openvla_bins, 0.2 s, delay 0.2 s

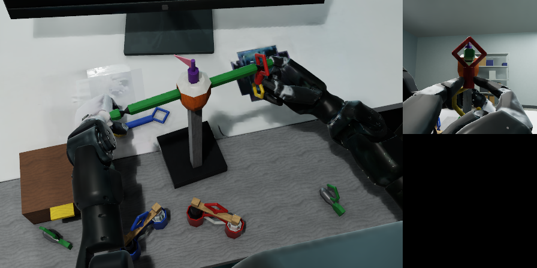R 103 -98 733, -81 4 -58, -35 -83 43, 11, tips 3 93 172, 5 130 183, -7 91 119, -27 92 121, -46 95 119. L -174 -29 966, 46 25 85, -38 -81 44, 25, tips 14 104 164, 16 154 170, 22 103 108, 41 105 108, 58 110 104. Camera 868, 0 -48 -88

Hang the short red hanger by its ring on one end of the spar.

128 129 131 128 128 128 9 128 128 128 128 128 128 128 128 128 128 128 128 128 128 128 128 128 128 128 128 128 83 128 128 128 128 128 128 128 128 128 128 128 128 128 128 128
